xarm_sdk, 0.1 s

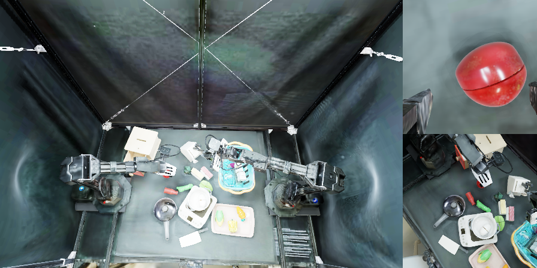R 147 -23 263, 25 76 -59, -95 32 1, 0. L 119 189 77, 25 -3 -97, -21 -98 -3, 64. Camera -223 -1 1229, 45 -1 -89, 2 -100 2
right.set_servo_cartesian([147.1, -23.5, 262.8, 179.2, 53.6, -109.2])
right.set_gripper_position(0)
left.set_servo_cartesian([118.9, 189.1, 76.8, -178.4, -14.2, -12.6])
left.set_gripper_position(841)

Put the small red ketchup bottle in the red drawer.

right.set_servo_cartesian([147.1, -23.5, 262.7, 179.2, 53.5, -109.2])
right.set_gripper_position(7)
left.set_servo_cartesian([119.0, 179.2, 76.6, -179.7, -15.0, -12.7])
left.set_gripper_position(850)
